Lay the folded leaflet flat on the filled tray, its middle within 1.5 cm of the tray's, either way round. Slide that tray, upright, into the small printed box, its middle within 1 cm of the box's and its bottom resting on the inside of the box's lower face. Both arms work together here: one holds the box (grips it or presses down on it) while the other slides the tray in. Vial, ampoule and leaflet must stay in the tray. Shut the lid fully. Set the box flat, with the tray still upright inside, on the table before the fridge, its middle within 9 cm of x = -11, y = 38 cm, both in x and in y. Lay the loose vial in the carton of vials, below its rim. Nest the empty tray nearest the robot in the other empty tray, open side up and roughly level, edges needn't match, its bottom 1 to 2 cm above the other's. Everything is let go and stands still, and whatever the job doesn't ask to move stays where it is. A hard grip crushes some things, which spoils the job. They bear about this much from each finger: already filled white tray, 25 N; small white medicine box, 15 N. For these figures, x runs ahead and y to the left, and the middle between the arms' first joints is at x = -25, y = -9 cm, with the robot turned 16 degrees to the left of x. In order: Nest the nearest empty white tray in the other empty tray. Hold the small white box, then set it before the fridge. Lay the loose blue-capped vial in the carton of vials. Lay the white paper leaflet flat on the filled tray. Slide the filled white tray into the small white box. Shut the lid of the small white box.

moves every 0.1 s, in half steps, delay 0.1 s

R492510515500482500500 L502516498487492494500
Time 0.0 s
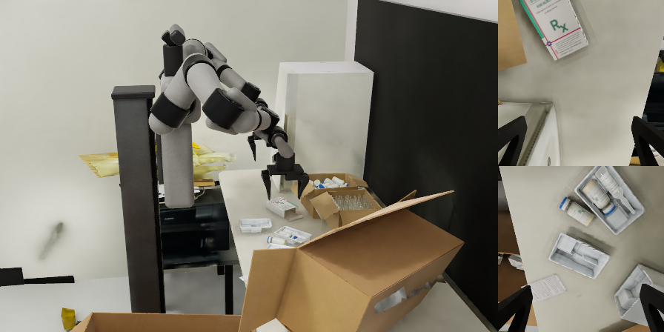C520 R522672649499600500599501514089e479585587 L513671737502600500401502486089e451586785

R480520528500464500500 L504532499473486490500
R468532544500446502500 L498556502459478486500
R469536550500438500500 L494568501450472485500
R468536554500434500500e530498528 L494574511448468485500e467502506
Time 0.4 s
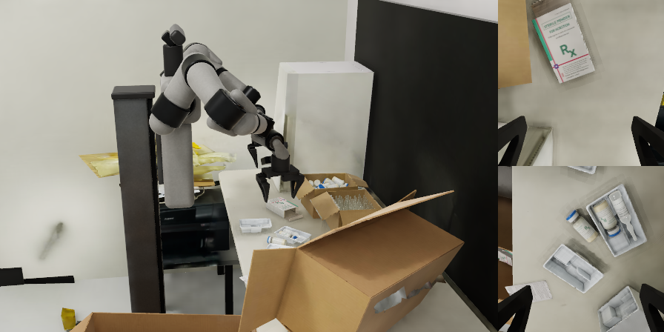C520 R518676656500600501591500541089e481586588 L514678734512596476403506476089e446588787

R464538554500432500500e536496533 L496574518450468485500e479512503
R474534555501432496500 L504566513450468483495
R476532559501432496500 L505566507448470483495
R468536556498432500500 L495558505461476489500
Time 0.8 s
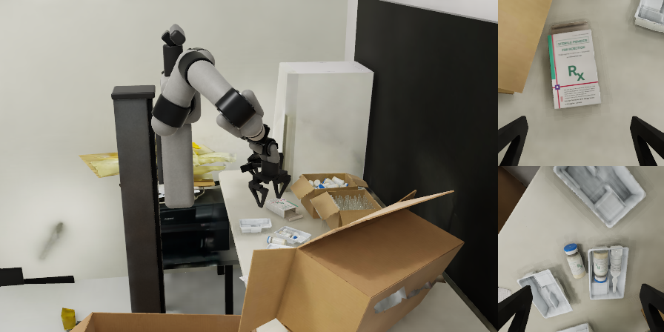C520 R511684668500600501561499580089e487587594 L515691735532578446412504453086e442592788

R462540553498432502500 L498542502473484492500
R466538554500434500500 L505512493485494494500
R464540554500434498500 L510502499
R470532540498448500500 L506498501
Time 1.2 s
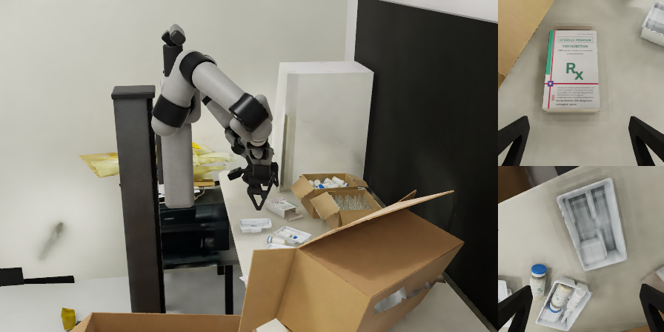C520 R505691680500600501516499599089e495592602 L514699735540567437417498445084e442600788

R478524529498462500500 L508498503
R490514513500480500500 L506498503
R494510499 L506498503
R497506495 L506498503
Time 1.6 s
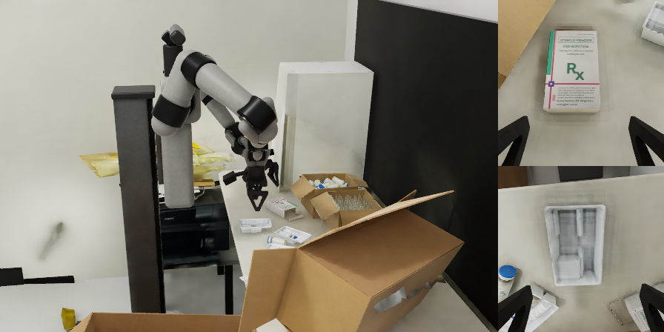C520 R501694686500600501493499600089e499595608 L514699735540567437417499445084e442600788

R499506494 L504498503
R499506494
R499506496
R496504497
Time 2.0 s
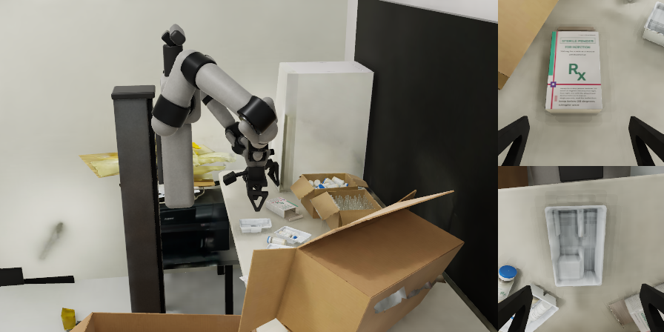C520 R501694686500600501493499600089e500595608 L514698735541567437417499445084e442600788

R498502498
hold
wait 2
R497524495 L514522490
R495546493 L525542477
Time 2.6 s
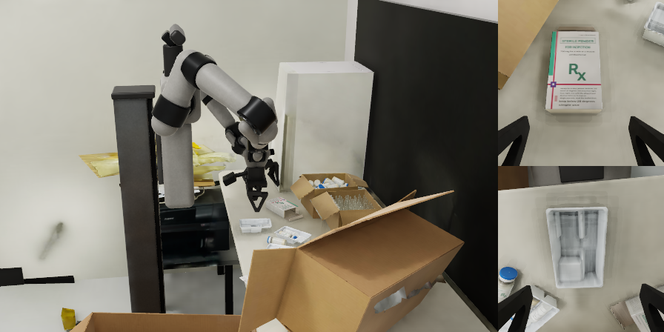C520 R501695685500600501493499600089e500596608 L515699735541567438417499444084e442601788

R491564491 L529554462
R492566497 L525560453
R496554499 L520550460
R495540503 L515536464
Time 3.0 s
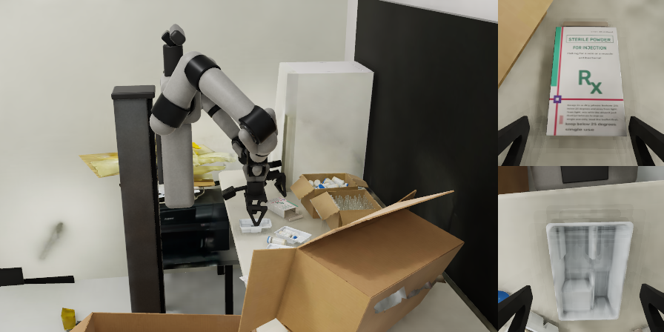C520 R500708683500600500493500600089e500602610 L521709730541567438417499444084e446612786

R499518508500500500495 L507520479
R501504506500500498495 L499508492
R503498505500500498490 L496502497
R502498502500500498490 L496502499
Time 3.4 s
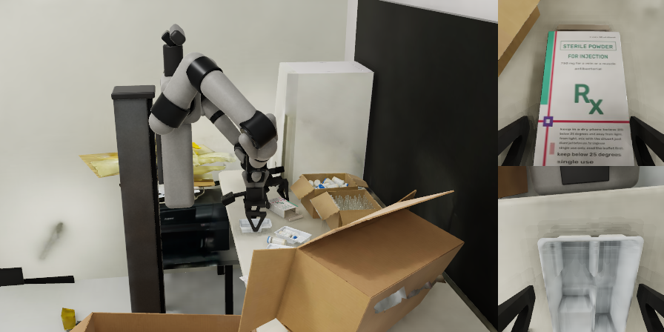C520 R500712683500600501493499600081e500605611 L523712727541566437417499444084e448617784

R502496502500500500490 L496502499
R502496502500500500490 L496502499
R502498502500500500490 L496502497
R502498502500500500490
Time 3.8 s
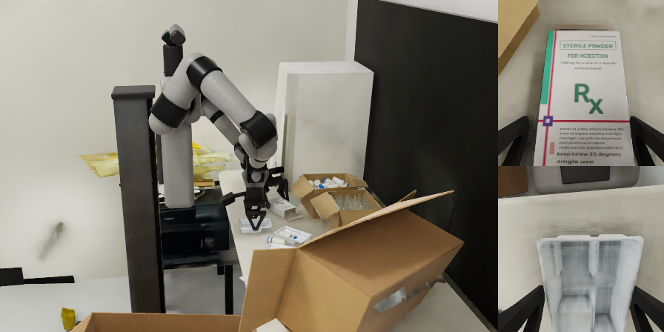C520 R500712683500600500492500600064e500605611 L523712727541566438417499444084e448617784

R500498502500500500492
R500498502500500500493
R500500500500500500495
R500500500500500500495
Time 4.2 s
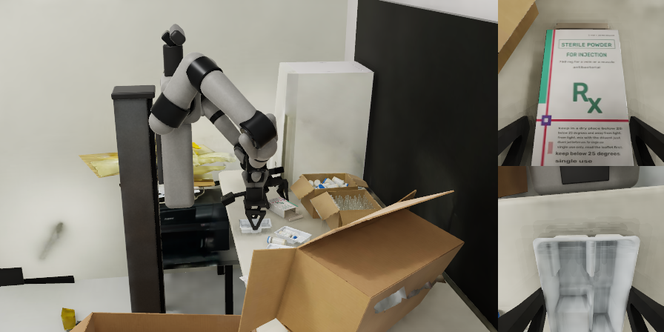C520 R500712684500600501492499600062e500605611 L523712727541566438417499445084e448617784

R500500500500500500505
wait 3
R500478500500500500508 L500500500500500500495
R500458500 L500500500500500500495
R505440497 L500500500500500500495
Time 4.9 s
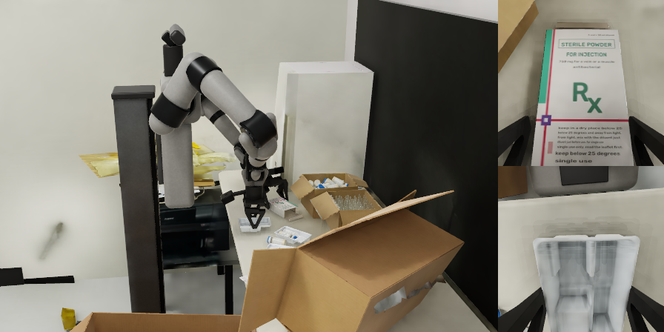C520 R499709684499600501492499600063e500604611 L523712727541566438417499445081e448618784

R510436487 L500500500500500500495
R526450459498510500500 L500500500500500500495
R540466431498520502500 L500500500500500500495
R553484392495530503500 L500500500500500500495
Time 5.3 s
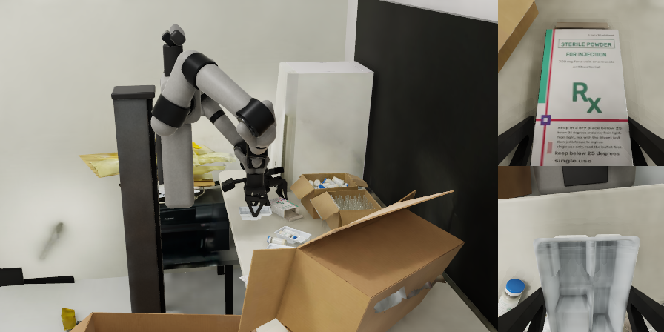C520 R501699680498600500496500600063e497595606 L523712727541566438417499445074e448618784

R561490377495534503500 L500500500500500500495
R564494371495536505500 L500500500500500500495
R566494370495536505500 L500500500500500500495
R561494377497532504500 L500500500500500500495
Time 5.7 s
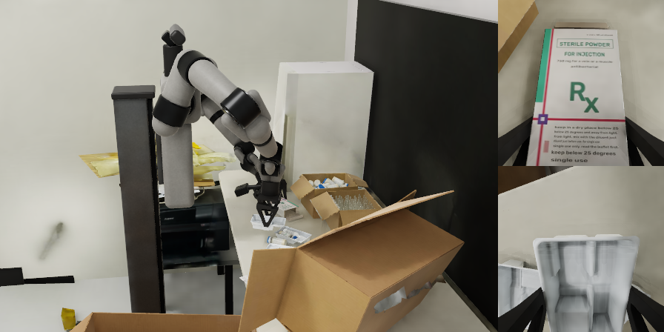C520 R511697656493600498518503598063e489586596 L523712727541566438417499445070e448618784

R556494384497530504500 L500500500500500502508
R535510422497520504500
R520524460498512502500
R501528492
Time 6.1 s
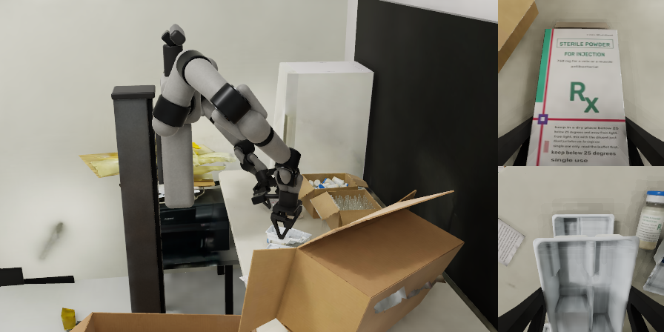C520 R522697636491600497536506593063e484583592 L523712727541567438417499445070e448617784

R497522506
R504510503
R506502499
R506500499
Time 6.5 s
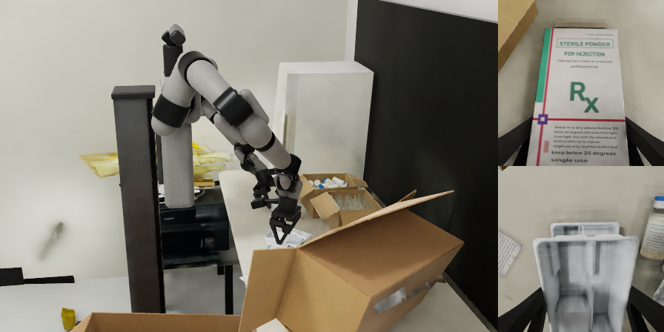C520 R520701636488599497536507593063e485586592 L523712727541567438417499444070e448617784

R506500499
R506500499
R504500499
R504500499
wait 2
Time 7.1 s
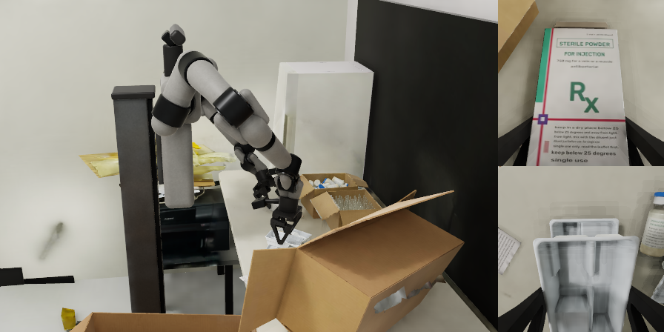C520 R521701636489599498536506593063e485586592 L523712727541567438417499444070e448617784

R496502499500498498505
R490502499
R488506500
R490508501
R492510501
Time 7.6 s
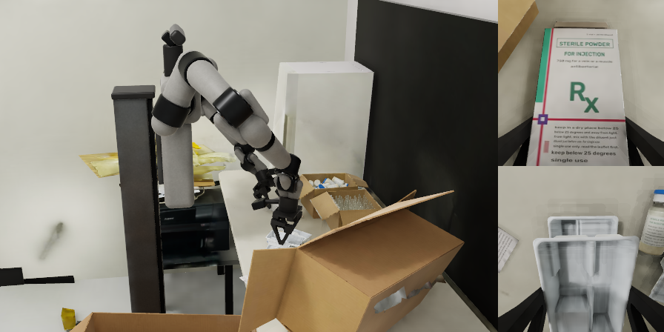C520 R521701636491600498535505593063e485586592 L523712727541567438417499444070e448617784

R492510501
R494510499
R494510497
R496508499
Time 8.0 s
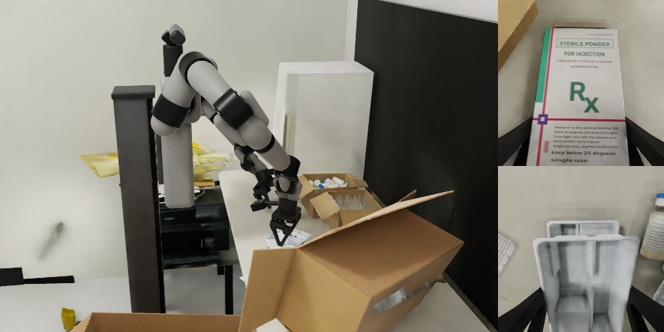C520 R521702636491600498535505593063e485587592 L523712727541567438417499444070e448617784

R497508504
R497508504
R497506504
R498506502
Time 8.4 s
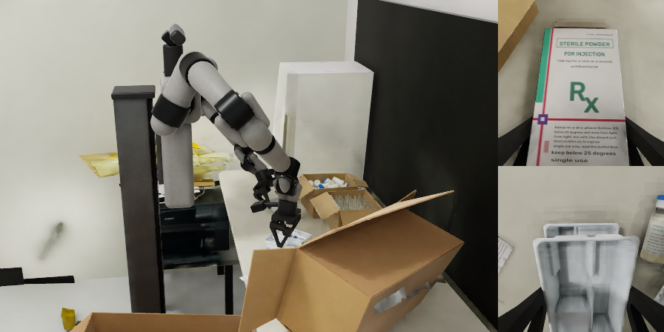C520 R521703637491600498535505593063e486587593 L523712727541567438417499444070e448617784

R496508499
R496508497
R494508497
R492506497
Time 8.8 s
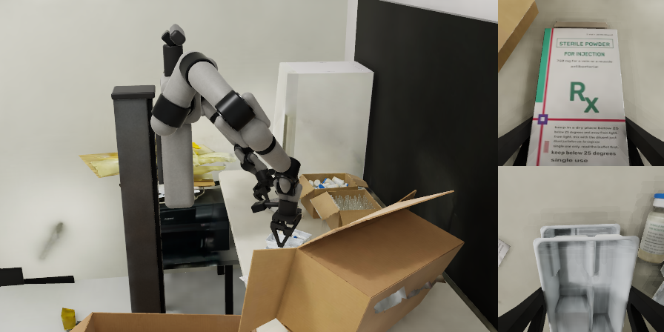C520 R521704638491600498535505593063e486588593 L523712727541567438417499444070e448617784

R495506495
R494506497
R494506497
R495504495
R493504495
R493504495
R494494497
R494484497
R496472497
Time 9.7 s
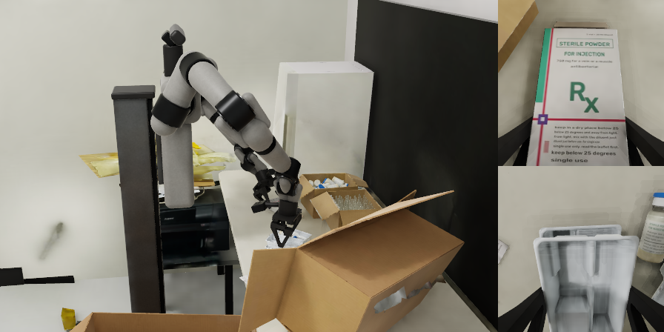C520 R521704637491600498535505593063e486587593 L523712727541567438417499444070e448617784

R499462494
R504470499
R502486500
R500502502
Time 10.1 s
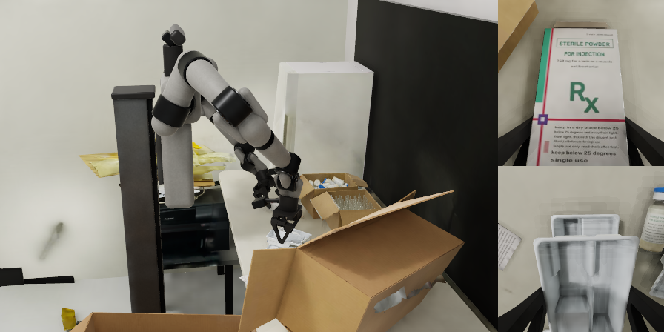C520 R522700636491600498536505593063e484585592 L523712727541567438417499444070e448617784

R499510504
R499506504
R501500504
R503494505
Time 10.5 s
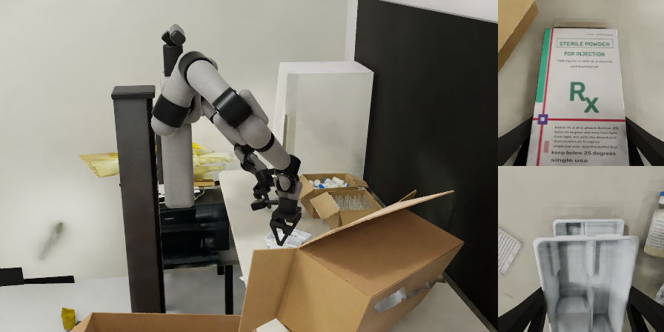C520 R521701635490599497536506593063e485586592 L523712727541567438417499444070e448617784

R503496505
R503494505
R503494505
R503496505
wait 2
R498502502
R494506503
R494508503
R492508503
R494510503
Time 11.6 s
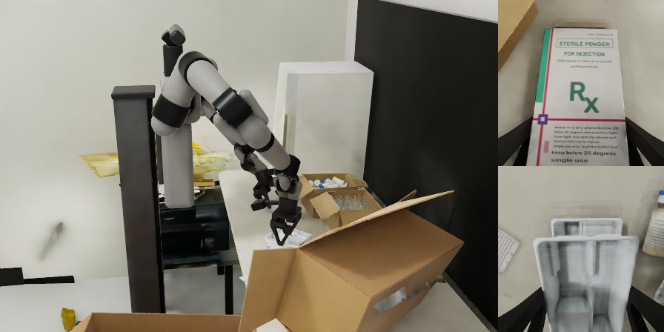C520 R521701636491600498536505593063e485586592 L523712727541567438417499444070e448617784

R494510501
R495510503
R497510504
R500510502
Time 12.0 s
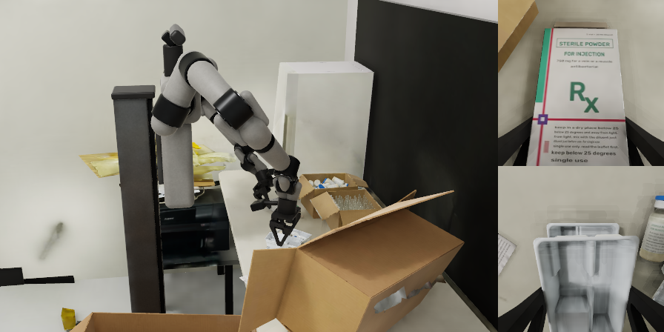C520 R521702637491600498535505593063e485587592 L523712727541567438417499444070e448617784

R500508502
R500508500
R498508498
R499508496
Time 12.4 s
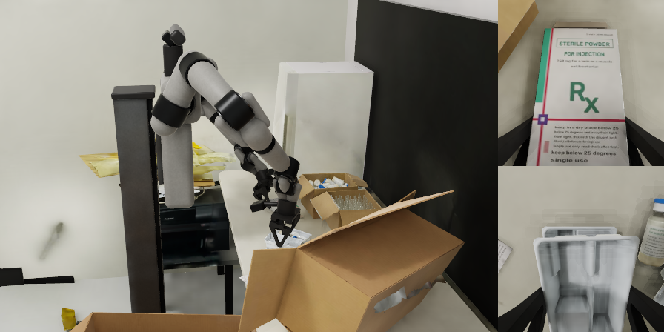C520 R520703638490600498535505594063e486587593 L523712727541567438417499444070e448617784

R499506496
R499506496
R499504496
R499504496
R499504496
R499504496
R499504496
R499494496
R499484496
R501472496
R503462494
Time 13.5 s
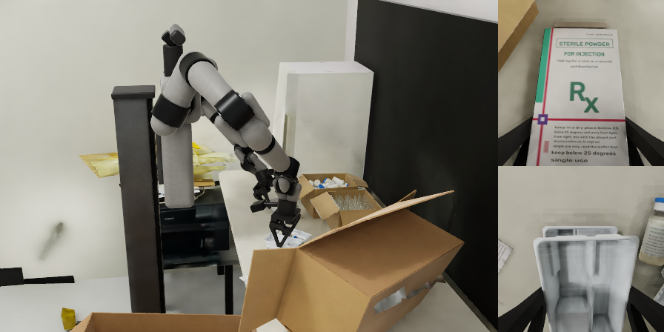C520 R521703637491600498535505593063e486587593 L523712727541567438417499444070e448617784

R503474496
R500490498
R496504501
R496510501
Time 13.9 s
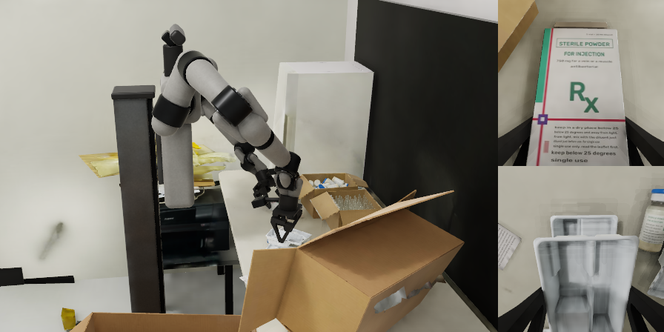C520 R522699636491600498536505593063e484585592 L523712727541567438417499444070e448617784

R496508501
R498504502
hold
hold
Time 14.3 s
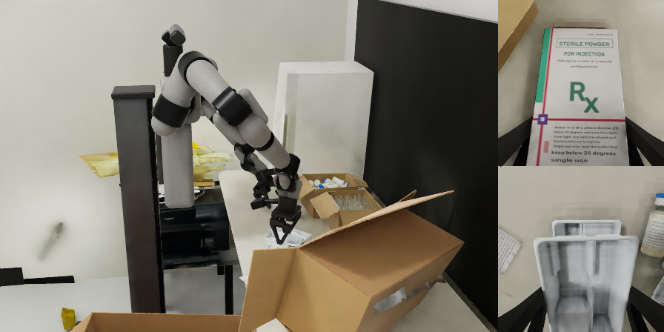C520 R521700636490600498536506593063e484585592 L523712727541567438417499444070e448617784

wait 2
R498502500
R496504499502502500500
R496506499
R498508498
R501508496
R500508498
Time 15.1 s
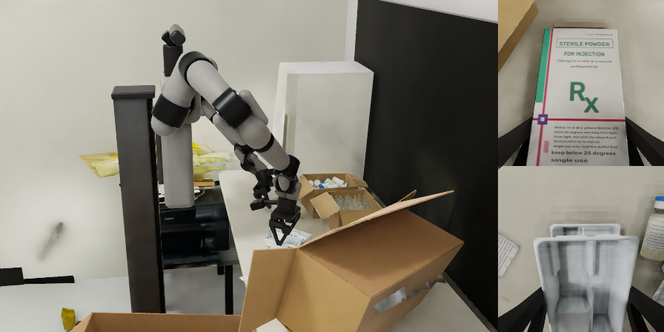C520 R520702636490600499536505593063e484586592 L523712727541567438417499444070e448617784

R500506500
R502506500
R502506502
R501506504
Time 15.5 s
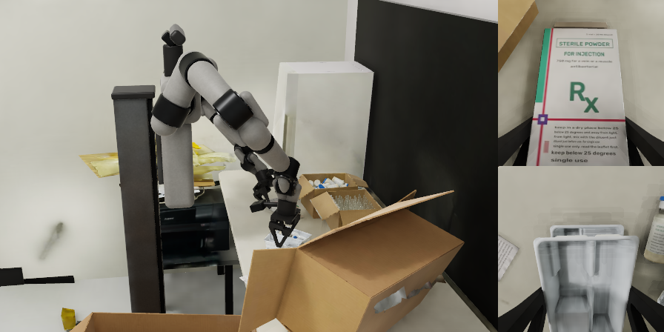C520 R520703636490599499536505593063e485587592 L523712727541567438417499444070e448617784

R501504504
R504504503
R502506500
R502506502
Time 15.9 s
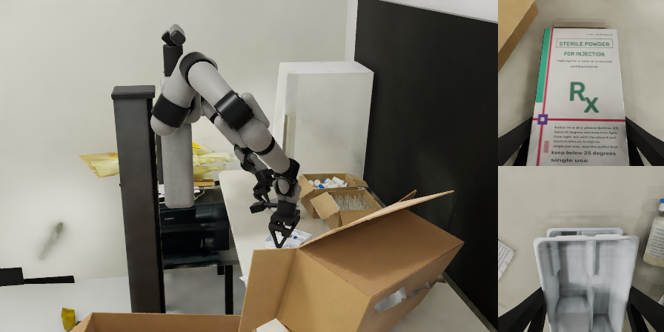C520 R520704637490599499536505593063e485588593 L523712727541567438417499444070e448617784

hold
hold
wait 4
R504500499
R504500499500498500500
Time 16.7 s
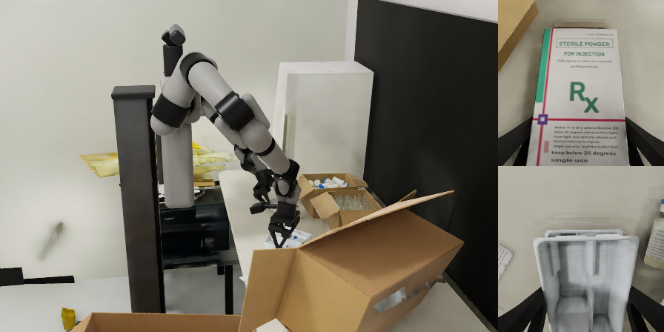C520 R520705637490599498536505593063e486588593 L523712727541567438417499444070e448617784

R504500499
R504500499
R502502498
R500504500500500498500
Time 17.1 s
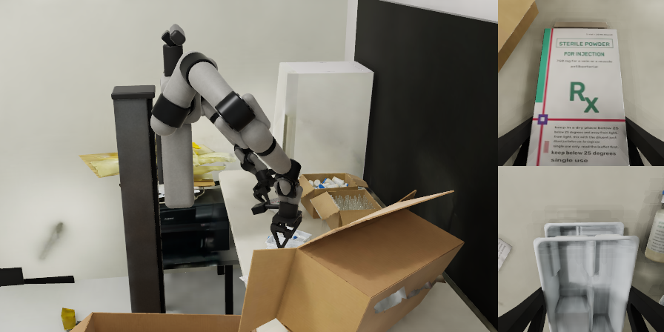C520 R521705636491600498536505593063e486588593 L523712727541567438417499444070e448617784

R498506502503500496500
R494506499505498497500
R492506501505498497500
R488508498
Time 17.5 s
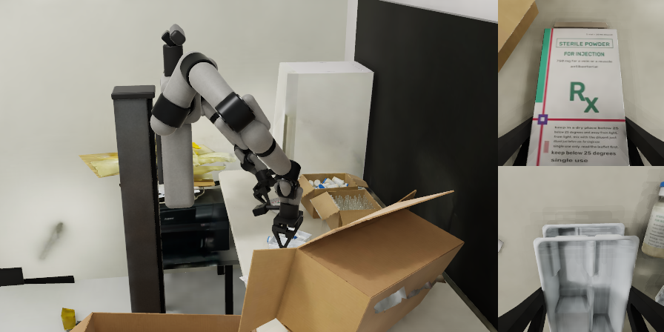C520 R523705637494600500536502593063e486589593 L523712727541567438417499444070e448617784

R486510498502500498500
R486510498503500496500
R488506498
R488504498
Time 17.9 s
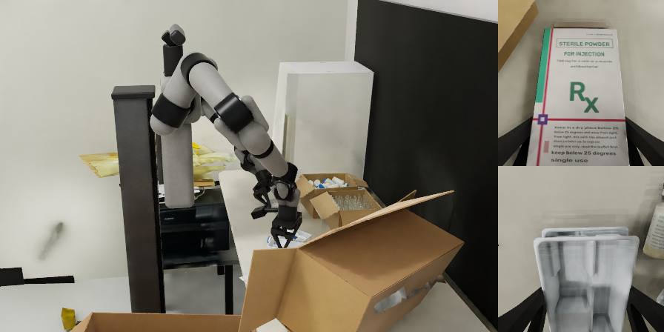C520 R523707636498600502536499593063e485589592 L523712727541567438417499444070e448617784

R490502501
R490502501
R490502501
R490502501
R490502499
R492502497
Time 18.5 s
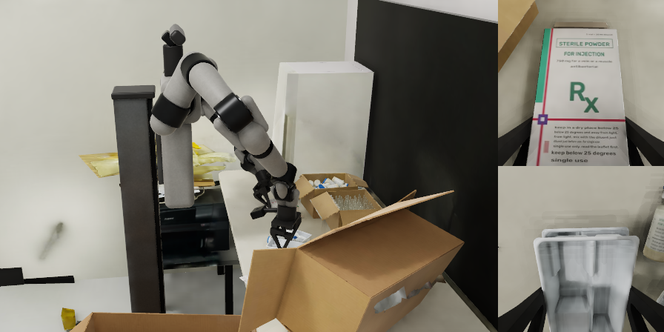C520 R522707637497600502536499593063e485589592 L523712727541567438417499444070e448617784

R494502497
R496502499
R496502499
R496502499500500502514 L491488493500504498500
R498502500500500502510 L480476485500508498500
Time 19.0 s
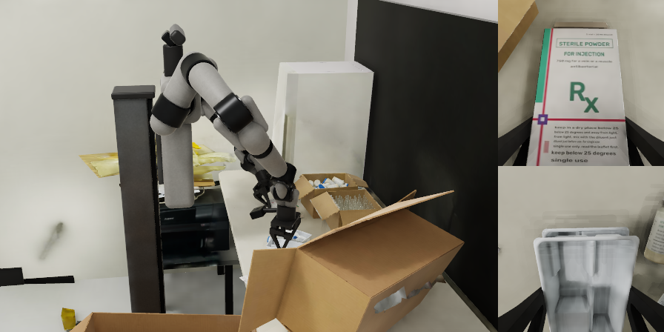C520 R522707636497600502536499593066e485589592 L522712726541567438417499445070e448617785

R502478500500500500505 L458480468500538500500
R508452501 L445490460502564500500
R507442505500488498500 L441494456500572498500
R509446509500476498500 L439502457500572498500
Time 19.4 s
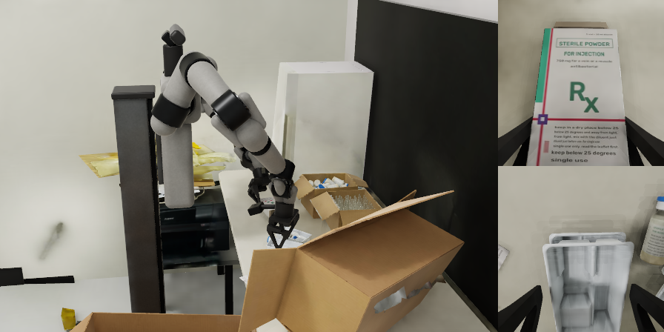C520 R520703637496600502534499594072e484586591 L513709720519567428404499473070e448615785

R503468523500454498500 L449504457500560500500
R502486531501438496500 L462506465500546500500
R503496541503432496500 L477514479500524498500
R503496539503432496500 L484522488500508500500
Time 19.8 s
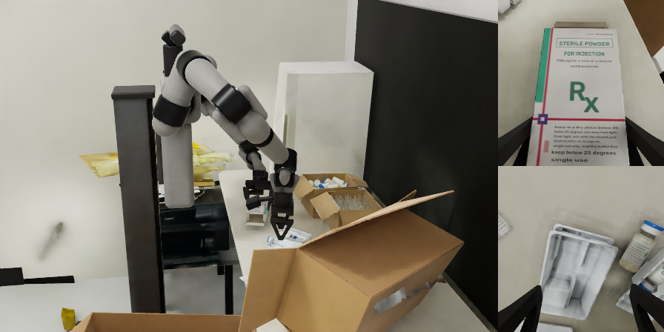C520 R519698641496600501500499600072e485583593 L503710712491567426401499511070e451618783

R505494537501432496500 L491516495
R503496537501432496500 L493508495
R505496539501432496500 L498502498
R503496537501432496500
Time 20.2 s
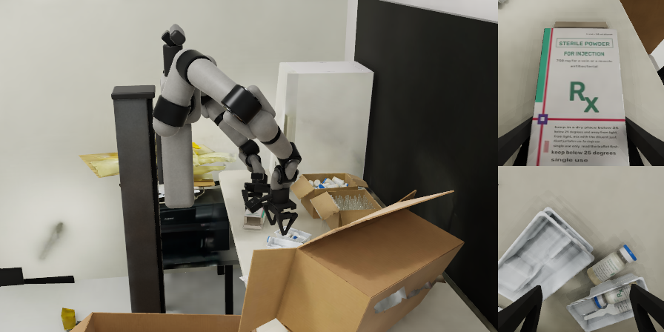C520 R517698648498600500452499588072e491585598 L502712711489567426401499513070e451619783

R503494539503430496500
R501494540502430498500
R499494536500446498500
R502494531500462498500
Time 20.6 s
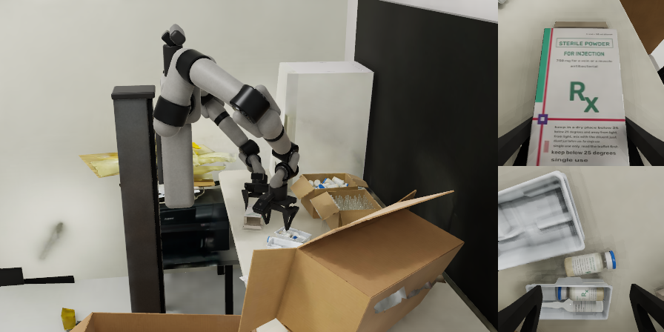C520 R517698654500600500417499556072e495586604 L502712711489567426401499513070e451619783

R502494514500482498500
R505494507
R506494503
R506496503
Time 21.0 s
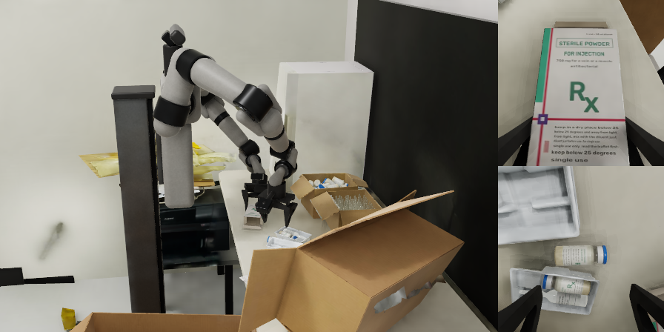C520 R516698657500600501411500545072e497586606 L502712711489567426401499513070e451619783

R506496503
R506496503
R504496503
R504498501
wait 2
R502524498500498500507
R503548494500498500507
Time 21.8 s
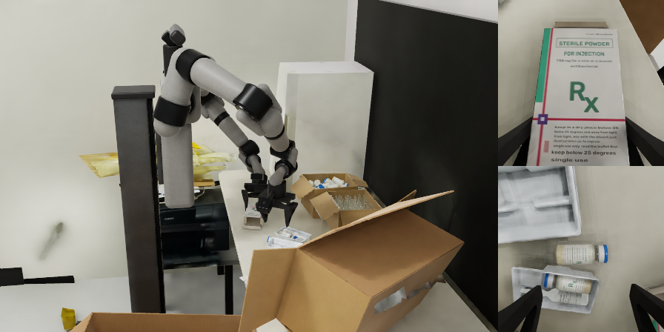C520 R517698657501600500411500545073e497587606 L502712711489567426401499513070e451619783

R497564494500500502505
R489568494
R492558499
R494548501
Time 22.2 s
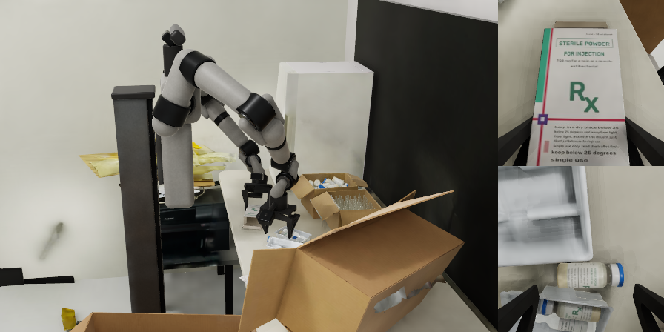C520 R518710656501600500411501545078e499594608 L502712711489567426401499513070e451619783

R494528501502500502494
R494512499502500502494
R496506497500498500488
R499504496500500500488
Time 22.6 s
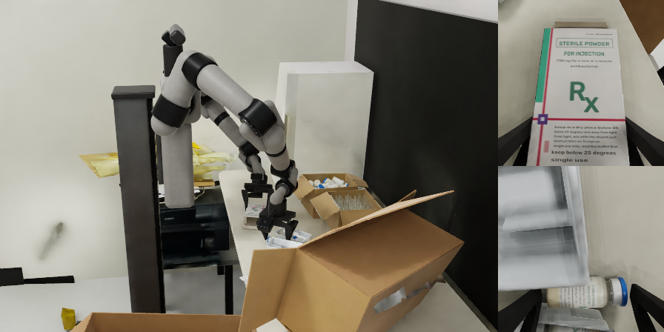C520 R517713657500600501411500545070e500597609 L502712711489567426401499513070e451619783

R498504498500500500488
R498504498500500500490
R498504498500500500492
R498502498500500500494
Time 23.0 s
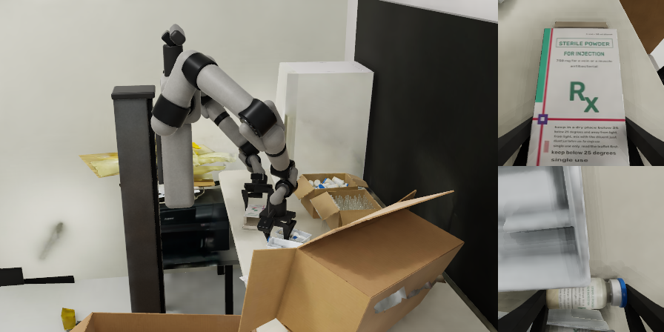C520 R517713657500600501410500544059e500596609 L502712711489567426401499513070e451619783

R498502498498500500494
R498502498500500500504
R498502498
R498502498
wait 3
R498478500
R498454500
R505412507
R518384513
